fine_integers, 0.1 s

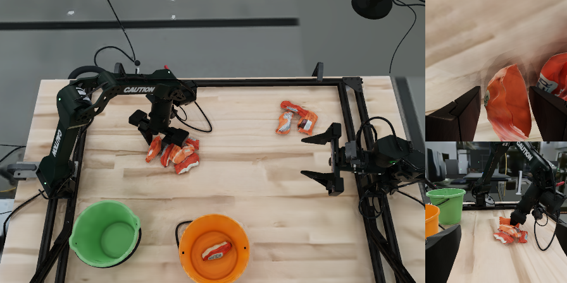R 24 -217 205, 10 99 1, 99 -10 3, 80. L 137 191 16, -39 20 -90, -45 -89 -1, 38. Camera -288 21 1040, 39 0 -92, -1 -100 0
2372,-21666,20470,-12639,-11678,-13111,7980,13703,19139,1616,-28761,6814,6675,3836

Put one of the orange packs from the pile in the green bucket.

2376,-21665,20451,-12644,-11682,-13112,7980,13624,19145,1606,-28761,6814,6675,0
